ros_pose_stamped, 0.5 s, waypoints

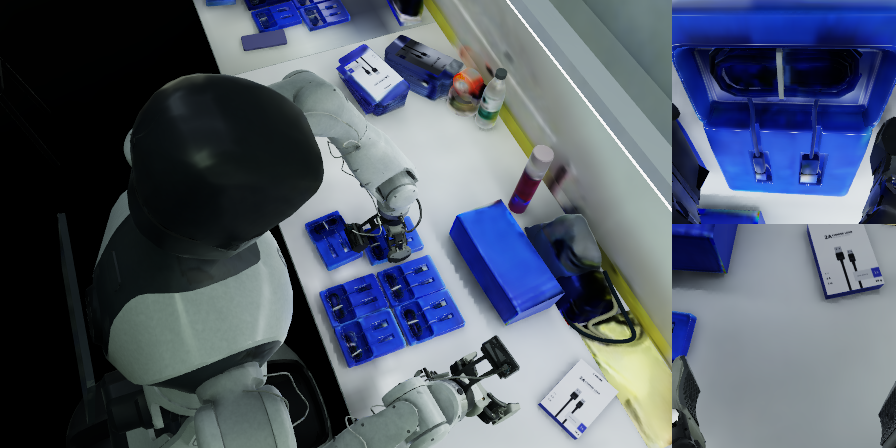R 458 -250 219, 82 10 -57, 14 -99 2, 120. L 453 206 8, -1 -6 -100, 1 100 -6, 111. Camera 56 -435 1348, 18 47 -86, 94 -35 0
right_pose: {position: {x: 0.4584, y: -0.2500, z: 0.2189}, orientation: {x: -0.883, y: -0.065, z: -0.464, w: 0.025}}
right_gripper: {position: 0.1202}
left_pose: {position: {x: 0.4531, y: 0.2057, z: 0.0080}, orientation: {x: -0.005, y: -0.999, z: 0.031, w: 0.003}}
left_gripper: {position: 0.1113}

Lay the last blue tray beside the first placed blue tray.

left_pose: {position: {x: 0.4535, y: 0.1842, z: 0.0160}, orientation: {x: 0.001, y: -0.996, z: 0.084, w: 0.001}}
left_gripper: {position: 0.1103}
